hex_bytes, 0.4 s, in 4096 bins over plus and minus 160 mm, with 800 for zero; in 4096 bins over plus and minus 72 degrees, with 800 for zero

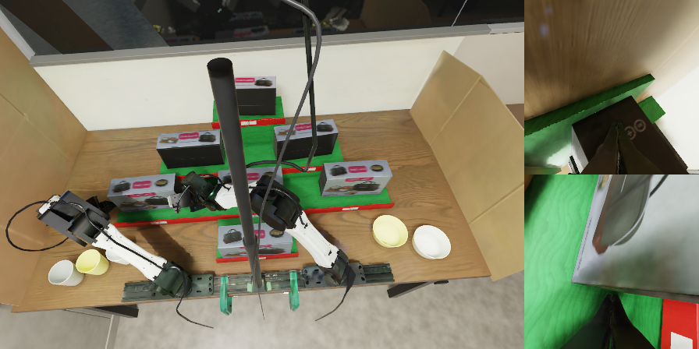R -326 916 496, -69 64 34, -21 -63 75, 0. L -596 930 472, 42 65 63, -37 -51 77, 0. Camera 972, -2 84 54, 100 3 0

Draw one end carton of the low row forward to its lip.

8157FC7FD8078077FEFFF7FF7FC7FE800800800FFF
